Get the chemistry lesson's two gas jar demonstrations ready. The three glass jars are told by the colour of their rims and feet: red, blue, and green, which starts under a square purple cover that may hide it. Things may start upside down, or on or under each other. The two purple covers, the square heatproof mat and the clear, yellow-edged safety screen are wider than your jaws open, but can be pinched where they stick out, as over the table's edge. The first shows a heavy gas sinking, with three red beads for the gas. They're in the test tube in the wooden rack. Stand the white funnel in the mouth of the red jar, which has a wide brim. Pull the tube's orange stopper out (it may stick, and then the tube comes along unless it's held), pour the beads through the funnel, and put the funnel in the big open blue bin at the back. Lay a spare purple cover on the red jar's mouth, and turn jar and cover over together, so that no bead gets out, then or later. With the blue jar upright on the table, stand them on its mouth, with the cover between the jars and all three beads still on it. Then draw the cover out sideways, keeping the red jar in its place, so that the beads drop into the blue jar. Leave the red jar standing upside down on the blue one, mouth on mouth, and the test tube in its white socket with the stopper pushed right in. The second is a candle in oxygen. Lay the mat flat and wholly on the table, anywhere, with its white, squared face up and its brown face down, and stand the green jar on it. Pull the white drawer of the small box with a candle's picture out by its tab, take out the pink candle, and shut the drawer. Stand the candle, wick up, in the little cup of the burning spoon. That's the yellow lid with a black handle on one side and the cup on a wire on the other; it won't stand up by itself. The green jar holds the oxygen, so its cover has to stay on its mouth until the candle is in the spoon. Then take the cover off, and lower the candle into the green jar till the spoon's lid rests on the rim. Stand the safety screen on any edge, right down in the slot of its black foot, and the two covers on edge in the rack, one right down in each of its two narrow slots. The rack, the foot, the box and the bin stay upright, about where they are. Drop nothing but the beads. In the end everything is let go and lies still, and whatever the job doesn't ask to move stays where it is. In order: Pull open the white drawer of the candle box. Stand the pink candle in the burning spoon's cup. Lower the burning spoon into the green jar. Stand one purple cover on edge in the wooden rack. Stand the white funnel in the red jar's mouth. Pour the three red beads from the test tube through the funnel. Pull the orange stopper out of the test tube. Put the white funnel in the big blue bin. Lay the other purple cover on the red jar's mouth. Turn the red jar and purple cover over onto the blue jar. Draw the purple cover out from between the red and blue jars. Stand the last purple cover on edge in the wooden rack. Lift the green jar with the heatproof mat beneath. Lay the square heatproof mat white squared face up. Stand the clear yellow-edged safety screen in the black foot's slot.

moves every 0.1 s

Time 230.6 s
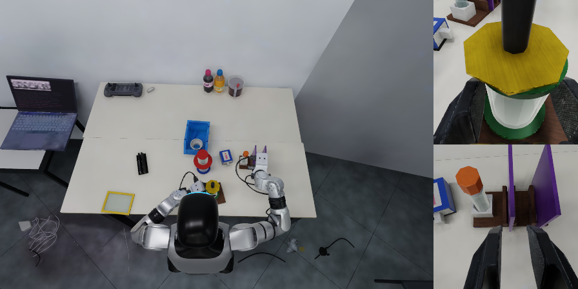C562 R554754357505571570600500493023e565734290 L503770332587536533536499407052e431752284

hold
R491503497498495501537 L496492500
R481506494496490501537 L491485501
R470510491495485502523 L477484503501498500490
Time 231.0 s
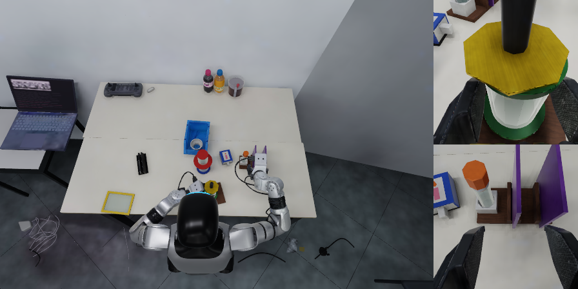C562 R551755356500573569600501499057e565734290 L500770331586539532536498407052e430751284

R461513489494481503505 L467483505502496498490
R471510492496485502500 L475485505503497497490
R470510491495485501500 L475483506504497496490
R467511491494483501500e500495506 L470482507504497496490
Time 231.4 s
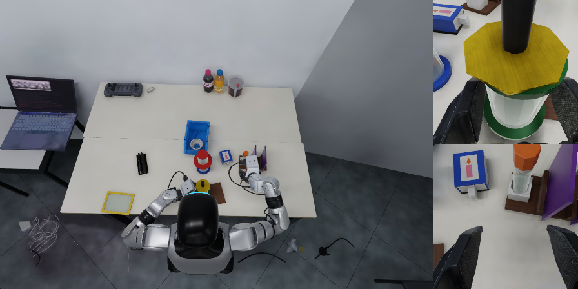C562 R540758353486576563598504517059e564734292 L490768332585540535540497408052e424748280

R472510492495486501500e501494505 L472486506504497497490
R470511490495485500500 L472486508504497497490
R466512490495484501500 L467488508504497497490
R473509492496486500500 L470491508504496498490
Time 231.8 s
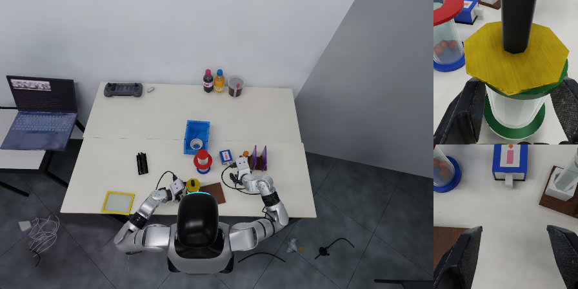C562 R529762350474579555593507535059e563733295 L479766332584540538543496410052e420744275

R473512491494485498500e496496511 L469490508504496498490
R470512490494484497500e494494515 L465491508504496498490
R475512491495487498500 L468494508504496499490
R475514490495487497500 L467494509504496498490
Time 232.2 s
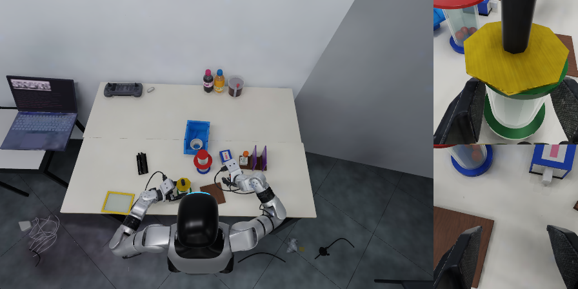C562 R520765348467582546586507550059e561732299 L470766333583539541546496411052e418741271

R470513491495484496500 L464495508504497498490
R474511492495486497500 L468496507504496499490
R476514491495486495500e489493517 L466497507504496500490
R472515490495485493500e486491520 L463498506504496500490
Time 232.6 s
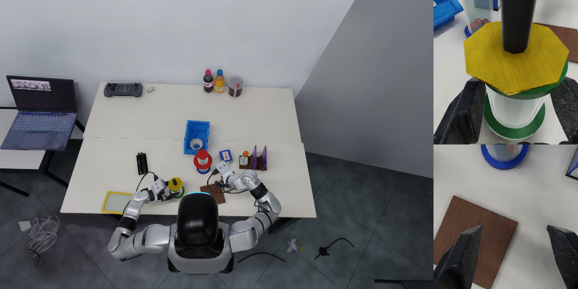C562 R510768345463586535576506565059e557732304 L460767334582538543548496412052e417740270

R475511492496488495500 L467498507503496500490
R475514490495488494500 L472497506503496500490
R476513491496488493500 L476496505504497500490
R476510493497488493500 L477496506504497500490
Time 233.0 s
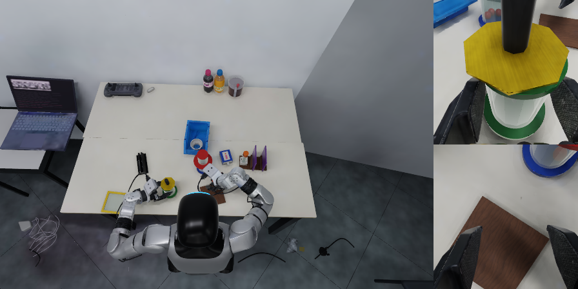C562 R500771342462589525565506576059e550731311 L452769334581538545550496414052e417739269

R483510494498490492500e483491515 L484495505503498500490
R486509495498491493500e486490513 L491494504503499500490
R485508495498492495500 L495492504504499500490
R486507495498494496500 L495492505504499500490
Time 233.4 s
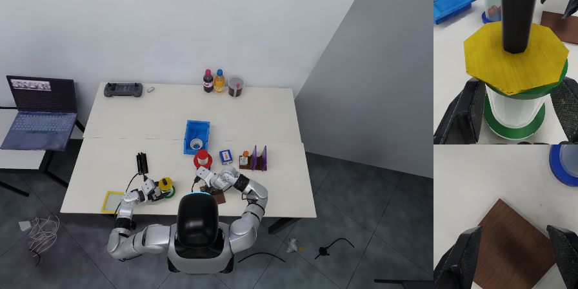C562 R495774340467592519556503583059e545729315 L450769334581537546551496414052e417739270

R490504499500496497500 L494493505504498500490
R492503499500496497500 L495493504503498500490
R493503500500496497500e492491506 L496494503
R492502500500496497500e491490507 L497497502
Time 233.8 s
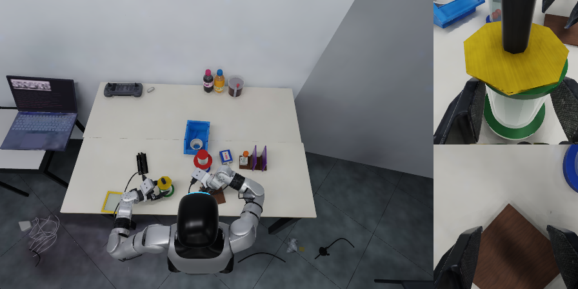C562 R492775339469593517552502585059e541728317 L449768335580536547552498414052e416739270

R492503500500497497500 L499498501
R493503499499497498500
R494501499
R497500501
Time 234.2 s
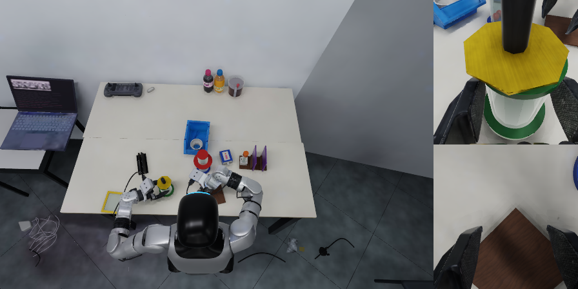C562 R490776338470594515550502587059e539727318 L449767336580536548552498414052e416739270

R499499503
R498499503
R498499503
R498498503
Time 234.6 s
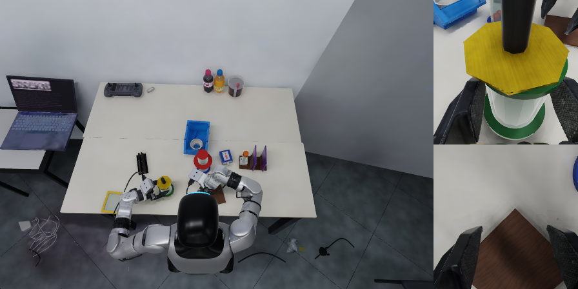C562 R490776338470594515549502587059e539727318 L449767336580536548552498414052e416739270

R499498502
hold
hold
hold
R499507501
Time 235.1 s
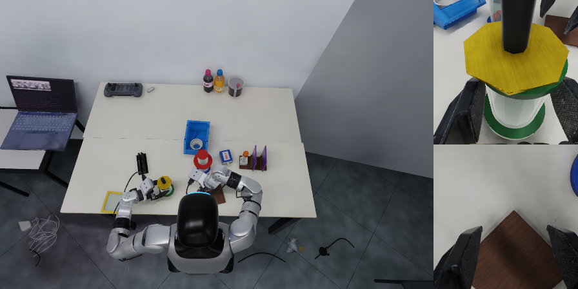C562 R490776339470594515549501587059e539726318 L449767336580536548552498414052e416739270

R498513502
R498516503
R499514502
R499511501
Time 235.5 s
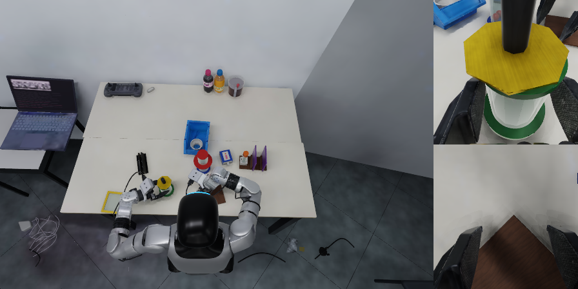C562 R489780340470594515549501587059e538728318 L449767336580536548552498414052e416739270

R499510500
R499510500
R500510500
R500510500
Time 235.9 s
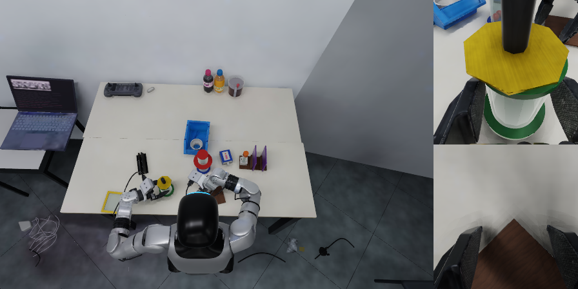C562 R489783340470594516549501587059e538729317 L449767336580536548552498414052e416739270

R500508499
R500505499
R501504498
R501504498
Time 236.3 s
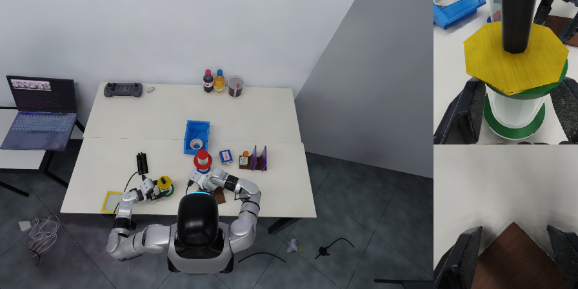C562 R488784340470594516549501587059e537730317 L449767336580536548552498414052e416739270

R501504498
R502504498
R502504498
R502504497
R502504497
R502504497
R502504497
R502504497
R502504497
R502504497
R505502496499502499500
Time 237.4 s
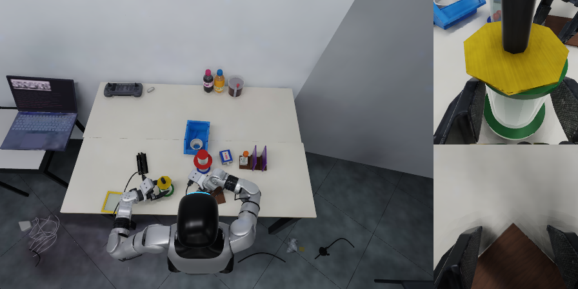C562 R488784340469594516549501587059e538730317 L449767336580536548552498414052e416739270

R508500494
R514500491499504499500
R520500489499505499500
R523500486498506499500
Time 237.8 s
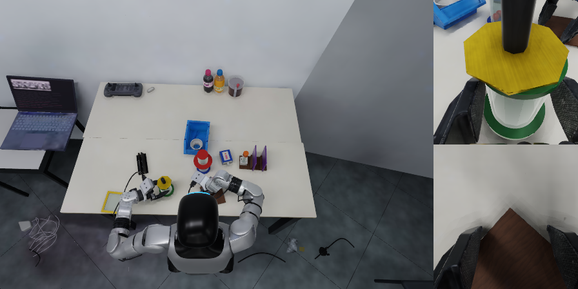C562 R492784339470594519554501584059e542731315 L449767336580536548552498414052e416739270

R525500485498507499500
R526500484499508499500
R525500484499509500500
R525500483499510499500
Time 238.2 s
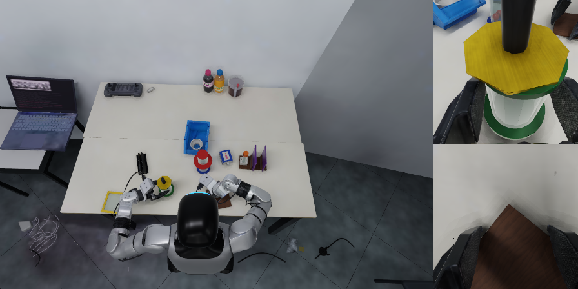C562 R501784335473594522563500577060e550733310 L449767336580536548552498414052e416739270

R524501482498510500500
R523501481498510500500
R523501481498509500500
R515501485498505499500
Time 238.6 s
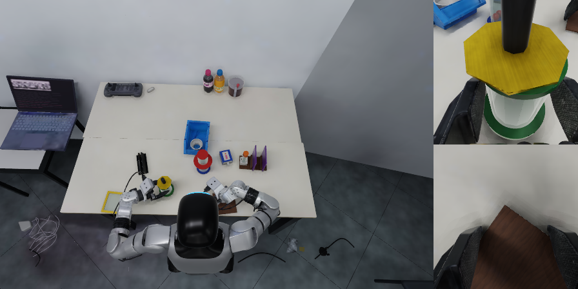C562 R509784330475594525573500569060e557733303 L449767336580536548552498414052e416739270

R513501486498505499500
R513501485498505500500
R514501484498506500500
R510501488498503500500
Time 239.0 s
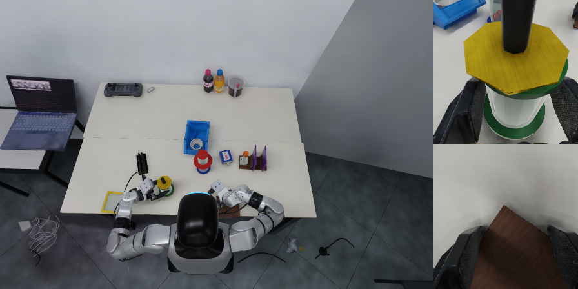C562 R513784327477594527577500564060e560733299 L449767336580536548552498414052e416739270

R507501489498502500500
R507501489498503500500
R508501489498503500500
R508501489498503500500
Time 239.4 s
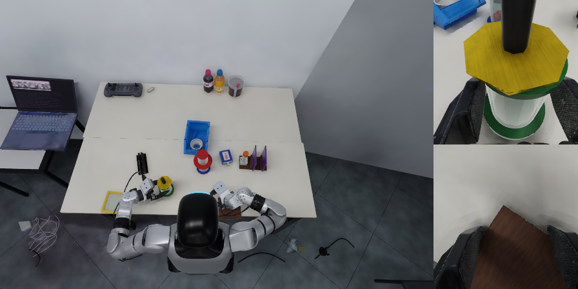C562 R515784325478594528579500561060e562733297 L449767336580536548552498414052e416739270

R507501489498503500500
R506501490
R504501492
R503501494
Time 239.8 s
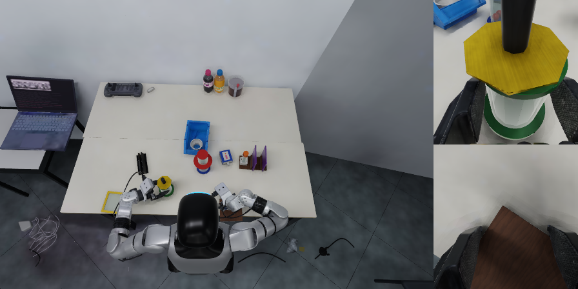C562 R516784323479594528581500559060e564732295 L449767336580536548552498414052e416739270

R502501495
R502501495
R502501495
R502501495
R501501495
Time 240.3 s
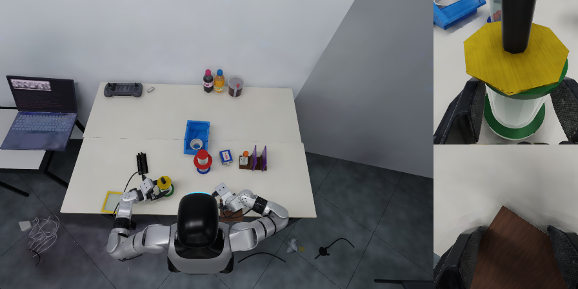C562 R517784323479594528581500559060e564732295 L449767336580536548552498414052e416739270

R500501496
R500501498
R500501498
hold
R497494502503499503500
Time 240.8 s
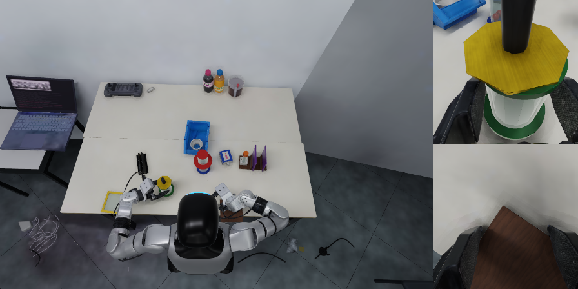C562 R517784322479594527581501559060e564732294 L449767336580536548552498414052e416739270

R494488505507497506500
R493480508510498512468
R494473515513501516468
R496473520511506519481
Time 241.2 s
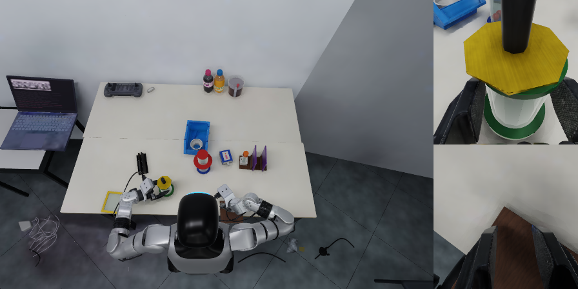C562 R516779321467589531580508559030e568729289 L449767336580536548552498414052e416739270

R495475524508508521500
R495478526506509523500
R498479527506510522500
R500479526506511522500
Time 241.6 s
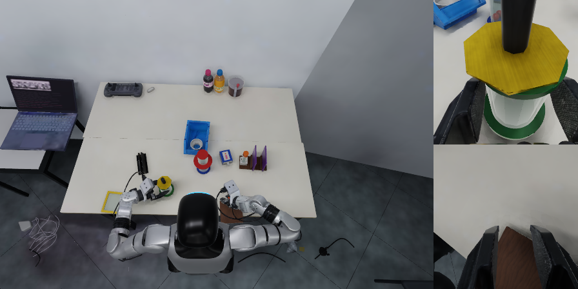C562 R515775325449578537581529551029e571725282 L449767336580536548552498414052e416739270

R501479525506511521500
R504481521505511521500
R506482518505511521500
R510484512505512520500
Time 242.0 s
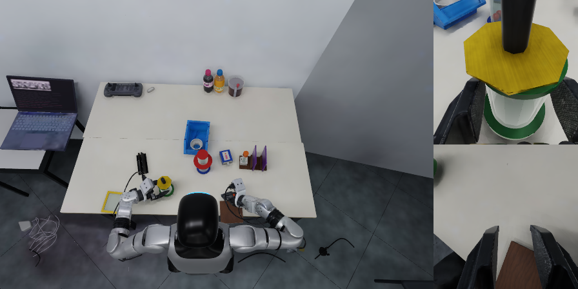C562 R516772328437564544578549539029e572724276 L449767336580536548552498414052e416739270

R512484510505512520500
R516486504505513519500e500500472
R518487500505513520500e498501470
R522489493505513519500
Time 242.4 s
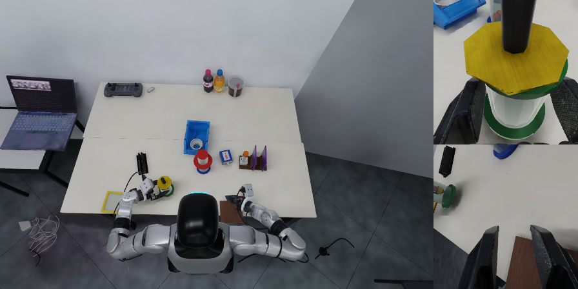C562 R521771325431549554569568526029e572723266 L449767336580536548552498414052e416739270

R525490490505513518500
R527494485504513517500
R529496481503513517500
R521497488503509511500
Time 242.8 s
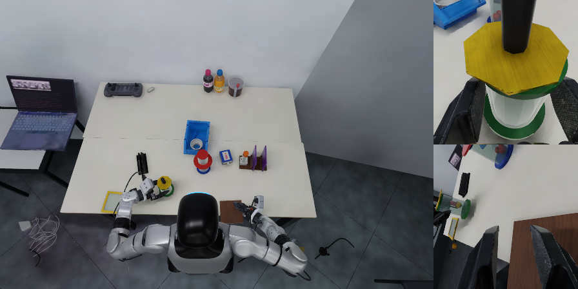C562 R529771317431535564556581516029e570721255 L449767336580536548552498414052e416739270

R522498486503509511500e491503478
R524500481502510513500e489505476
R521503481500508510500
R521504479499507509500
